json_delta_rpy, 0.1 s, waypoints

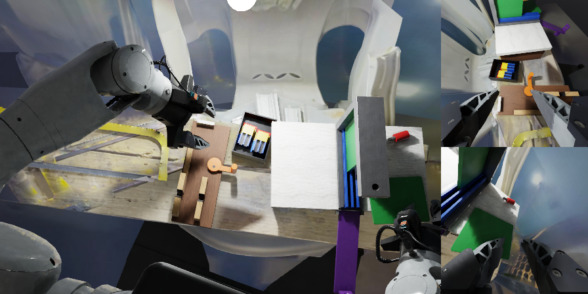R 351 -299 142, 80 -8 -59, 39 -68 62, 36. L 361 154 125, 10 -57 -82, -99 -17 0, 60. Camera 88 22 992, 27 10 -96, 35 -94 0

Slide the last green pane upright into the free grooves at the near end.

{"right": {"position": {"x": -31.6, "y": -1.3, "z": -10.0}, "rotation": {"roll": -12.2, "pitch": -11.0, "yaw": 5.7}, "grip": 0.38}, "left": {"position": {"x": 0.1, "y": -1.0, "z": -0.7}, "rotation": {"roll": 0.2, "pitch": -0.2, "yaw": 0.1}}}
